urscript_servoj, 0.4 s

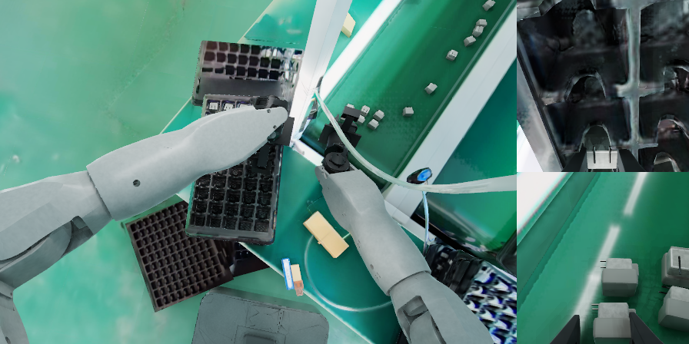R joints -44 -15 73 45 -74 5 -34, 800 -101 -12, 87 -11 -49, -13 -99 -1, 29. L joints 68 32 -91 -76 -43 -36 60, 673 96 118, 18 0 -98, 0 100 0, 17. Camera 404 68 918, 20 5 -98, 19 -98 -1
servoj([-0.7669, -0.2622, 1.2785, 0.7820, -1.2899, 0.0908, -0.5933]) # right
rq_move(172) # right
servoj([1.1866, 0.5504, -1.5904, -1.3327, -0.7453, -0.6342, 1.0477]) # left
rq_move(207) # left

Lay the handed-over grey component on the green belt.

servoj([-0.7567, -0.3313, 1.2811, 0.9344, -1.2709, 0.1063, -0.6875]) # right
rq_move(169) # right
servoj([1.2127, 0.5607, -1.5841, -1.3538, -0.7146, -0.6398, 1.0774]) # left
rq_move(226) # left
